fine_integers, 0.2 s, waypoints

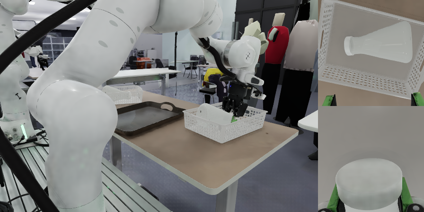R 671 -378 25, -15 7 -99, -41 -91 0, 47. L 531 285 311, 0 0 -100, -99 17 0, 70. Camera -128 -839 331, 63 73 -27, 76 -65 0
67098,-37766,2487,-30224,6562,2589,4726,53051,28459,31101,20227,-24025,-26,7018

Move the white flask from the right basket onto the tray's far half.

67097,-37766,2487,-30233,6538,2569,750,53048,28458,31104,20250,-24022,-35,7018
